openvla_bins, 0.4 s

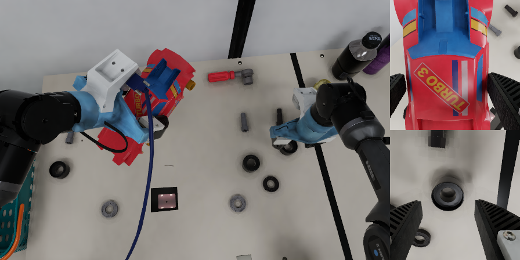R 255 35 696, 1 36 93, 100 -4 1, 62. L -107 -50 545, 40 -14 91, 75 61 -23, 95. Camera 723, -1 -33 -94

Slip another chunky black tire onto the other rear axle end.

127 131 139 127 129 128 161 129 128 127 128 128 129 144
